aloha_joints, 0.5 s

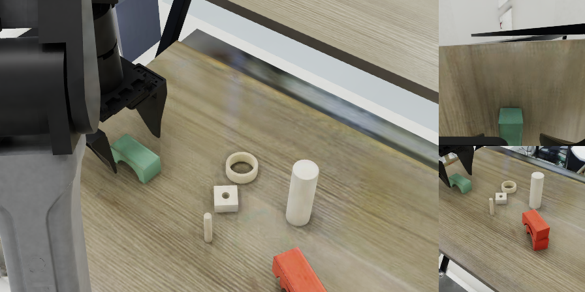R joints 41 118 89 -62 1 -46, 291 206 34, 0 -1 -100, 100 -5 0, 73. Camera -40 -176 610, 52 39 -76, 60 -80 0
[0.711, 2.052, 1.554, -1.074, 0.010, -0.805, 0.99]

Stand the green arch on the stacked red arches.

[0.709, 2.055, 1.512, -1.042, 0.009, -0.807, 0.99]
